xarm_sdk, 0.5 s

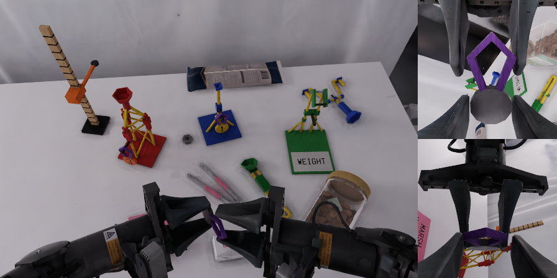R 175 -7 239, 32 94 -15, 44 0 90, 41. L 198 28 225, 37 -91 -18, -44 -1 -90, 33. Camera 3 5 707, 58 1 -82, -4 -100 -4
right.set_servo_cartesian([175.4, -6.6, 239.4, 99.7, -24.1, 157.2])
right.set_gripper_position(335)
left.set_servo_cartesian([198.5, 28.3, 224.9, -101.1, -23.8, -153.1])
left.set_gripper_position(271)

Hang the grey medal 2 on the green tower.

right.set_servo_cartesian([172.7, -7.6, 236.8, 100.0, -24.2, 157.1])
right.set_gripper_position(235)
left.set_servo_cartesian([199.9, 28.6, 228.3, -100.5, -24.0, -153.1])
left.set_gripper_position(222)
